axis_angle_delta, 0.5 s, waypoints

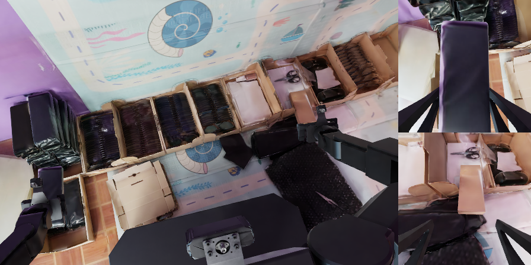R 418 -499 146, 67 -11 -74, -8 -99 7, 99. L 339 470 232, 53 11 -84, -4 -99 -16, 71. Camera 96 30 1182, 35 -9 -93, -24 -97 0

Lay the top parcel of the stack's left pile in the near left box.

right position: -0.8 -1.4 -1.8; rotation: -0.31 0.80 -0.51 2.7; gripper: 10.0
left position: -1.9 4.6 -5.3; rotation: 0.40 0.26 0.88 6.5; gripper: 3.0
